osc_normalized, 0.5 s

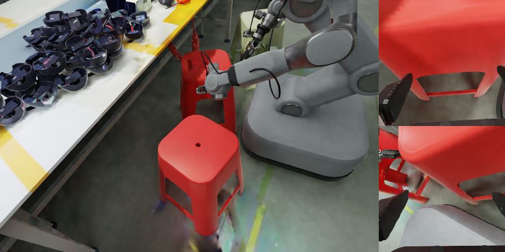R 173 -26 451, 30 66 -69, 34 -75 -57, 100. L 269 202 400, 32 -57 -76, -87 -49 0, 100. Camera -21 954 1132, 32 -54 -78, -90 -42 -7

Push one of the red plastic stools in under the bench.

[0.173, -0.070, -0.247, -0.005, 0.013, -0.059, -1.00, 0.200, -0.241, -0.046, -0.004, 0.009, -0.054, -1.00]
